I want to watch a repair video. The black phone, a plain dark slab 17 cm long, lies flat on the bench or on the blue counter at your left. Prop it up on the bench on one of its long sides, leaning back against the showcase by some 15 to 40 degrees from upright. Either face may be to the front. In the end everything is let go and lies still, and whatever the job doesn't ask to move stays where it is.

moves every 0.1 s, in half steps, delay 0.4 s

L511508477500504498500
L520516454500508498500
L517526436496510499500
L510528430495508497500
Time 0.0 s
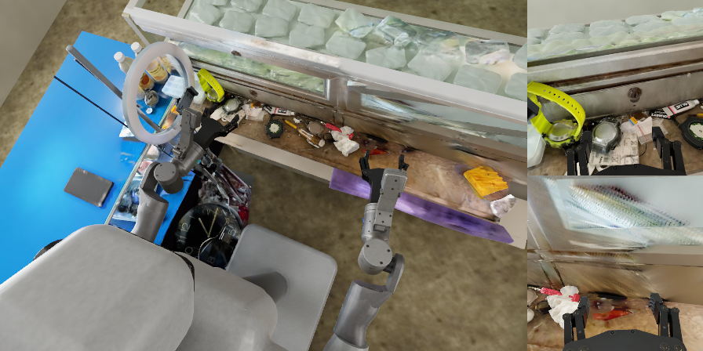C571 R543689317522525594597499478073e502683178 L440696359548527583586502449072e371684232

L507528428497508497500
L504522450498506499500
L483522457496504501492
L466522453498504500492
L456532447497504503495
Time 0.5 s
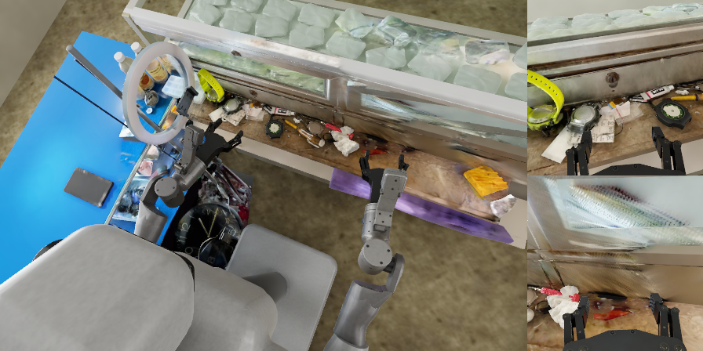C571 R543689317522525594597499478073e502683178 L442701347554527580583499444072e368680224

L471524464
L461518475
L444516475501502504500
L431526472499502506500
L452522481
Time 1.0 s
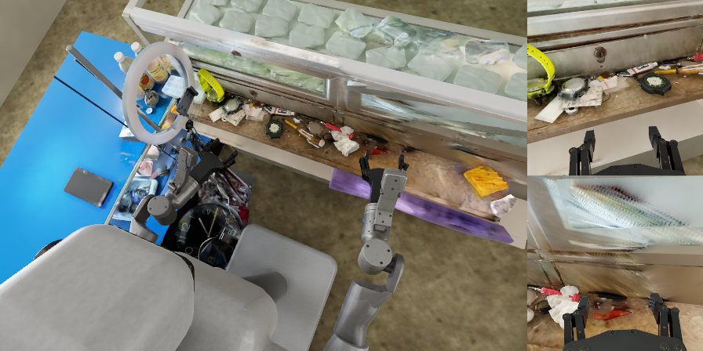C571 R543689317522525594597499478073e502683178 L437707335557529577581498441065e361672214

L449518486499500506492
L437514487501500506492
L426518485499498506495
L448514490
L447510492501500506500
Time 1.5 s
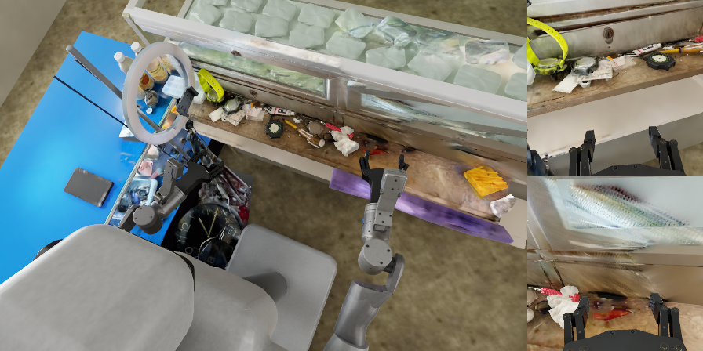C571 R543689317522525594597499478073e502683178 L425711329558530576580500440064e356664209

L435508495503500505500
L422514494502498508500
L445510495501498506500
L446506497501498506493
L435504497501498506493
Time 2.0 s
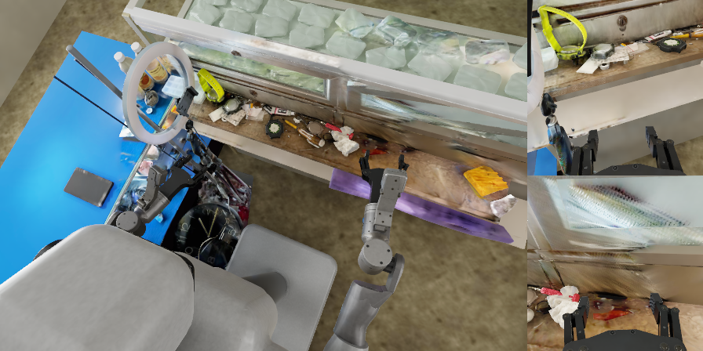C571 R543689317522525594597499478073e502683178 L411713327556531577580504440058e352658206

L423506498502496508500
L446504499
L446502499501498504500
L434498500503498505500
L422500501504496507500
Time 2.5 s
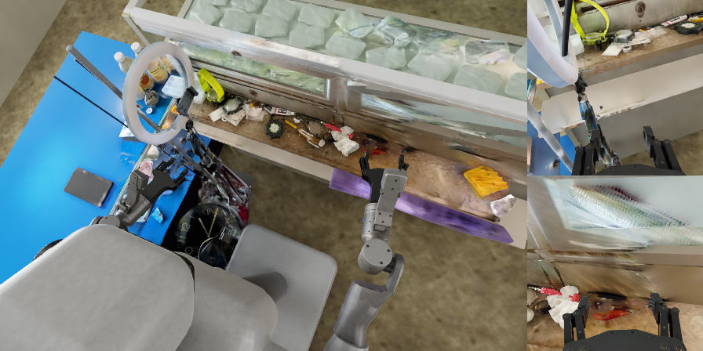C571 R543689317522525594597499478073e502683178 L395715326553532578580509441052e350653204

L447500501501498506500
L447500501501498506493
L435496502504496507493
L422496503502494508500
L447496501501496506500
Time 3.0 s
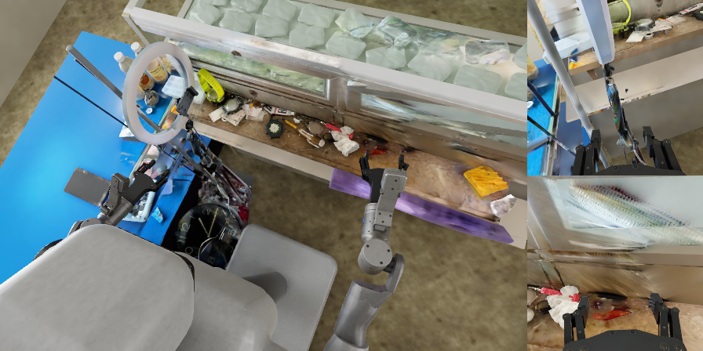C571 R543689317522525594597499478073e502683178 L379715326550533580581514443051e348649204

L447496501501498506500
L435494502502498508500
L423494504502494510500
L447496503501496506500
L447496501501496504493
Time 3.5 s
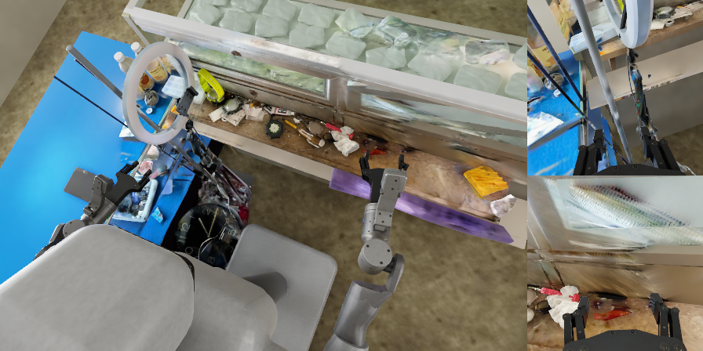C571 R543689317522525594597499478073e502683178 L365714326546534582582519446045e346647204

L435496502501496506493
L424496500502494510500
L447498501501496506500
L446500499499496504500
L435500497498496507500
